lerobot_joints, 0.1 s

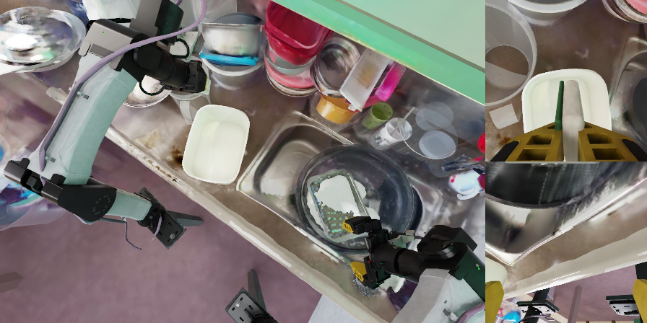R joints -12 111 100 -90 -20 19, 325 -241 163, -11 37 -92, -56 -79 -25, 94. L joints 17 92 103 -74 9 -13, 356 312 285, 47 -2 -88, 42 -88 24, 7. Camera 179 -7 776, 20 19 -96, 67 -74 -1
{"right_j1.pos": -12.3, "right_j2.pos": 110.7, "right_j3.pos": 99.6, "right_j4.pos": -90.1, "right_j5.pos": -20.1, "right_j6.pos": 18.9, "right_grip.pos": 99, "left_j1.pos": 17.2, "left_j2.pos": 91.9, "left_j3.pos": 102.6, "left_j4.pos": -74.1, "left_j5.pos": 9.0, "left_j6.pos": -13.4, "left_grip.pos": 8}

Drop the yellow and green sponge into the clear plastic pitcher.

{"right_j1.pos": -20.2, "right_j2.pos": 108.3, "right_j3.pos": 91.6, "right_j4.pos": -79.3, "right_j5.pos": -6.7, "right_j6.pos": 4.5, "right_grip.pos": 100, "left_j1.pos": 24.8, "left_j2.pos": 103.8, "left_j3.pos": 116.4, "left_j4.pos": -84.4, "left_j5.pos": 3.3, "left_j6.pos": -2.5, "left_grip.pos": 0}
